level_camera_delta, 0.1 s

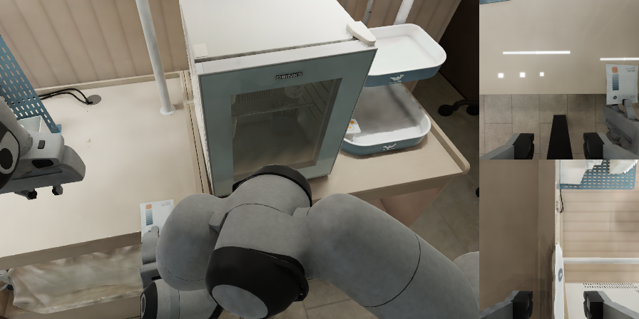R -229 830 391, -22 1 98, 0 -100 1, 40. L -419 582 374, 0 100 0, 98 0 21, 39. Camera 833, 0 78 62, 100 0 0

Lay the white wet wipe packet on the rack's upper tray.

R500498498500500500501 L500500500500500500501
